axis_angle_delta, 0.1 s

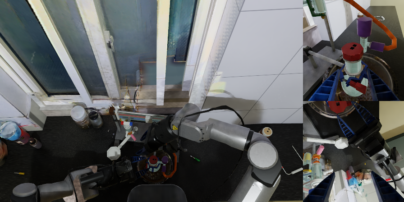R 347 38 309, -8 57 -82, -94 24 26, 65. L 307 21 134, 34 -91 -26, -94 -35 0, 47. Camera 45 -24 1316, 45 1 -89, -1 -100 -2

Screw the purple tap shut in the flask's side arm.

right position: -2.3 -2.2 -2.6; rotation: -0.42 -0.36 0.83 17.3; gripper: 6.5
left position: 0.0 0.0 0.0; gripper: 4.9
